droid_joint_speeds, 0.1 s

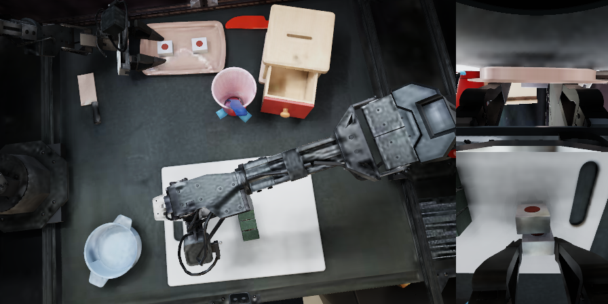R joints 9 43 -30 0 77 -84, -86 67 49, 0 0 -100, -6 100 0, 35. L joints 66 33 31 -100 57 150, 316 128 20, -1 -91 -42, 100 -1 -2, 59. Camera -111 -7 714, 19 -1 -98, -12 -99 -1

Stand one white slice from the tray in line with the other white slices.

[0.01, -0.01, 0.02, 0.00, -0.01, 0.01, 1.00, 0.00, 0.00, -0.01, 0.00, 0.00, -0.01, 0.02]
